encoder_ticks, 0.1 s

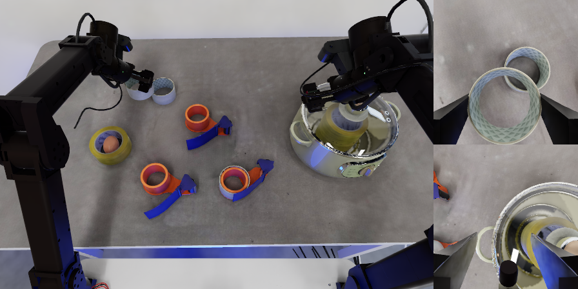R joints 8 95 93 -61 -6 -7, 393 -241 209, 41 16 -90, 28 -96 -4, 69. L joints -2 129 114 -44 12 17, 555 244 98, 46 -22 -86, -39 -92 2, 79. Camera -8 -4 687, 51 1 -86, 2 -100 0
2135,3128,3104,1350,1985,1966,69,2027,3516,3344,1542,2179,2239,79

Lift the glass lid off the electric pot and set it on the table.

2096,3133,3172,1274,2005,2002,70,2045,3541,3334,1594,2108,2137,39
